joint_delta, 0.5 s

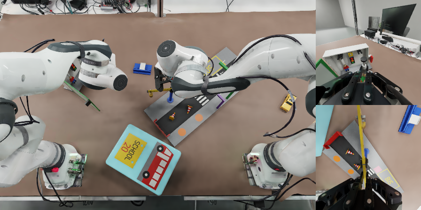R joints 30 17 28 -114 -19 117 -26, 328 -92 172, 2 -26 -97, 100 8 0, 9. L joints -106 6 65 -144 71 124 -142, 470 374 195, 62 59 -51, 70 -72 1, 11. Camera -80 21 1045, 34 1 -94, 0 -100 -1

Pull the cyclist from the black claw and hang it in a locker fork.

R500500500500500500500491 L594646487501520653457489
